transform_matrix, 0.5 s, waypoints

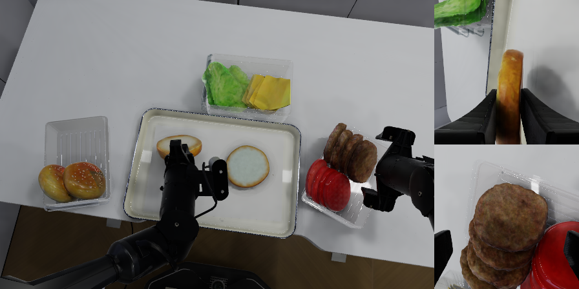R 353 -266 107, 39 1 -92, -92 10 -39, 100. L 325 118 87, 76 15 -64, -62 -16 -77, 19. Camera 142 17 755, 30 5 -95, 15 -99 0
right matrix: -0.085 -0.917 0.389 0.353 -0.995 0.097 0.010 -0.266 -0.047 -0.386 -0.921 0.107; gripper: 0.100
left matrix: 0.215 -0.616 0.758 0.325 -0.976 -0.158 0.148 0.118 0.028 -0.772 -0.636 0.087; gripper: 0.019

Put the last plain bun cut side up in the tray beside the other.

right matrix: -0.086 -0.918 0.388 0.353 -0.995 0.098 0.010 -0.265 -0.047 -0.385 -0.922 0.107
left matrix: 0.212 -0.624 0.752 0.323 -0.977 -0.138 0.160 0.120 0.004 -0.769 -0.639 0.063; gripper: 0.018
